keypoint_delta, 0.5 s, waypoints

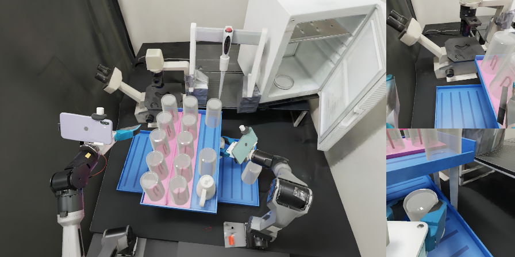R 100 884 508, -71 37 60, 64 1 77, 56. L -286 656 468, 16 44 88, 98 0 -17, 116. Camera 993, -1 83 56, 100 1 0

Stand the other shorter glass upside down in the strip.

R503471497528494538476492474 L500500500504500499496500501
